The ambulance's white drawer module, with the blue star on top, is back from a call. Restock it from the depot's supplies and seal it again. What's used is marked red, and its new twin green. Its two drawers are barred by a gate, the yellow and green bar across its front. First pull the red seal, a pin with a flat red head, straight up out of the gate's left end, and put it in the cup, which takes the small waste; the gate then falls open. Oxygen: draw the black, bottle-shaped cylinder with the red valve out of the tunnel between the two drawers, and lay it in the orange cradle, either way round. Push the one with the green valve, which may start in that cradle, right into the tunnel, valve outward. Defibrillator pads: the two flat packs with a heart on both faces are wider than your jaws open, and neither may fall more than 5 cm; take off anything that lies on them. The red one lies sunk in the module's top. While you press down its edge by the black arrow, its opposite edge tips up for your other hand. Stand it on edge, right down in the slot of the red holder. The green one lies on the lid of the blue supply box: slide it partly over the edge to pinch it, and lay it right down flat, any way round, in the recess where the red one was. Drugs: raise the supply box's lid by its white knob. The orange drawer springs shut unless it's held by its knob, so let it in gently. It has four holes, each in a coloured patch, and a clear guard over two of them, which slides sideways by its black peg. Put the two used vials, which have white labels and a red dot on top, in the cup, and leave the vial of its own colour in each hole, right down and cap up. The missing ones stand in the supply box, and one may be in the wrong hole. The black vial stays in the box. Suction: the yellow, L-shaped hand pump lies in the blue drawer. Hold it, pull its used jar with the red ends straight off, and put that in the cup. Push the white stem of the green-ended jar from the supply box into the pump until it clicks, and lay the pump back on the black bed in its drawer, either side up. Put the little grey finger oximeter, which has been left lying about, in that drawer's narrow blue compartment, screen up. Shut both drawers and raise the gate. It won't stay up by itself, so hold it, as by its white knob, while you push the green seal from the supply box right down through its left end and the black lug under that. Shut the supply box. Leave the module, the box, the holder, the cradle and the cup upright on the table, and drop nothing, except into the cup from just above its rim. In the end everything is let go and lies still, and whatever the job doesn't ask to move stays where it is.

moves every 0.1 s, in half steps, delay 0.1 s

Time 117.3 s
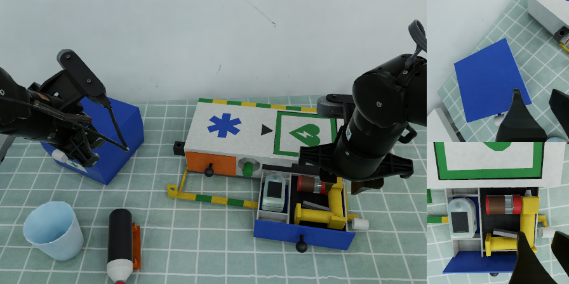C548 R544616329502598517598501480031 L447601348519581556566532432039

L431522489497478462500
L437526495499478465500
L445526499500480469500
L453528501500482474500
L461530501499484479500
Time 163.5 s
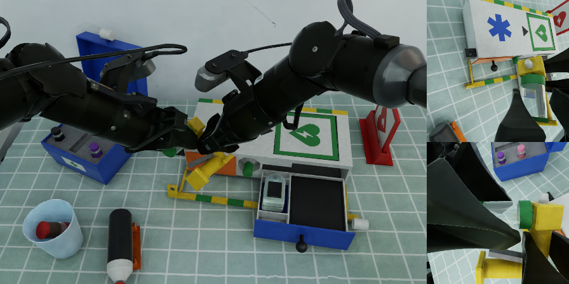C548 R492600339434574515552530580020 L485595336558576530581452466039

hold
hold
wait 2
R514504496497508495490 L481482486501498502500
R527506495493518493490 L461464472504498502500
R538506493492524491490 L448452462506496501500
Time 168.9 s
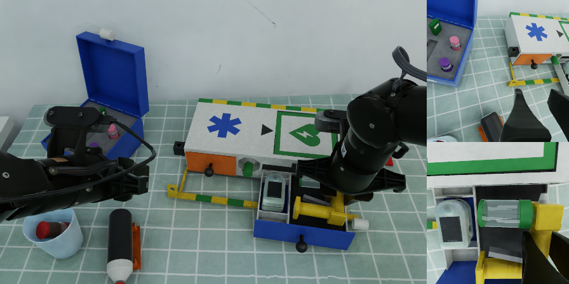C548 R544624329502598518598502478020 L466603330538568563592480467034

R499514503
R499512503
R499514503
R499516503
R501512502
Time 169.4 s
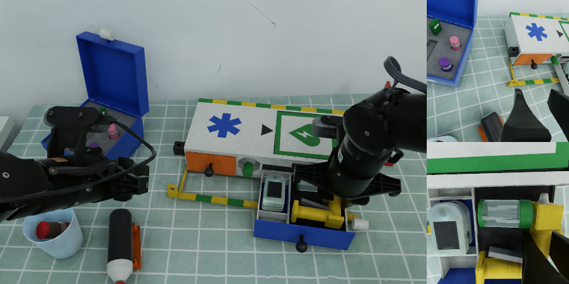C548 R544627329502598518598502479020 L466603330538568563592480467034

R500506500
hold
hold
hold
R502502499500500500514
R502502499500500500510
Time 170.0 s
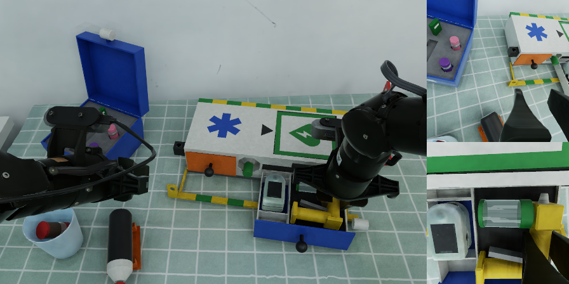C548 R544628329502598518598502479021 L466603330538568563592480467034

R500500500500500500507
hold
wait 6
R498458489
R495416477500498500500
R487418454503492501500
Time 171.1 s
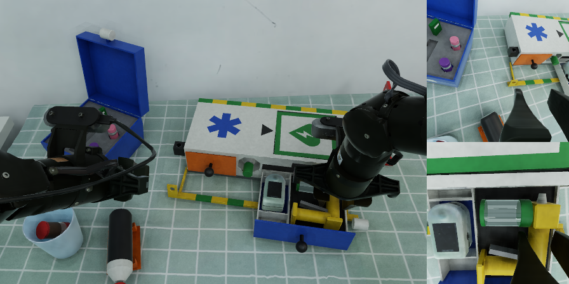C548 R544626329502598518598502479030 L466603330538568563592480467034

R477440434506484501500
R473468427506482498500
R474488422505482497500
R473498420508482497500
R474502422509480499500
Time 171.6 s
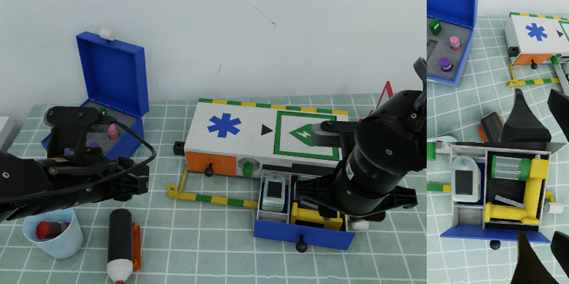C548 R540616313502598521600501490030 L466603330538568563592480467034

R478530450507484500470
R484556475507488500470
R487566491506492501486
R495554518
R500538540
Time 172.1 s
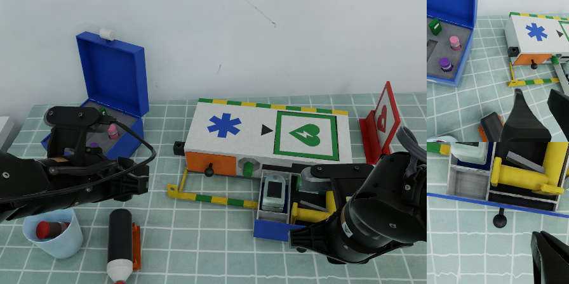C548 R538624306501597525600500498000 L466603330538568563592480467034

R503520562
R508506576
R507496586
R507494590
R507494590
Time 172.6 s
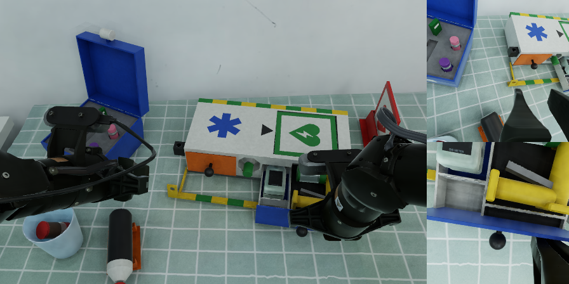C548 R540629319501597525600499499000 L466603330538568563592480467034

R508494580
R505494561
R503496550501500502500
R502496541
R501496539
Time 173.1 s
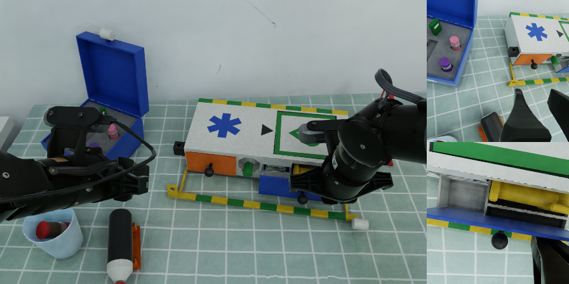C548 R542629333500597525600500499000 L466603330538568563592480467034

R501496532
R501494528
R498494520
R497496518
R498496520
